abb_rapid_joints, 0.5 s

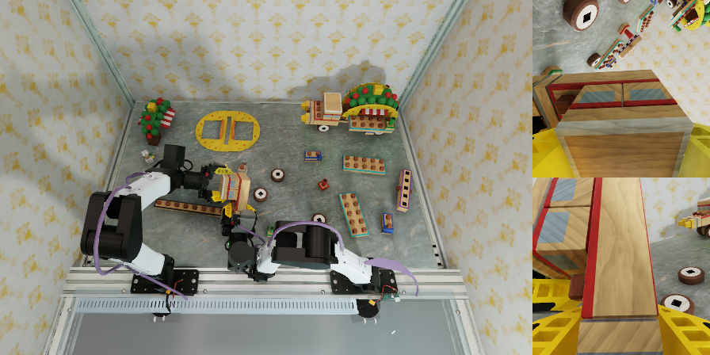R joints 83 131 55 84 82 8, 206 82 107, 100 3 1, 3 -96 -28, 49. L joints -3 88 44 -16 73 -78, 268 115 149, 4 -97 -25, 74 -15 66, 63. Camera -165 3 954, 49 -1 -87, 0 -100 1
T_ROB_R: MoveAbsJ [83.3,131.0,54.9,84.4,82.3,8.0], vmax, fine, tool0;
T_ROB_R: g_MoveTo 49.1;
T_ROB_L: MoveAbsJ [-3.0,88.3,43.5,-15.7,73.3,-78.0], vmax, fine, tool0;
T_ROB_L: g_MoveTo 63.1;

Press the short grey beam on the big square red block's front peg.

T_ROB_R: MoveAbsJ [87.2,132.0,54.0,89.2,85.8,3.4], vmax, fine, tool0;
T_ROB_R: g_MoveTo 49.8;
T_ROB_L: MoveAbsJ [-2.0,86.0,49.6,-24.2,74.1,-75.6], vmax, fine, tool0;
T_ROB_L: g_MoveTo 22.3;
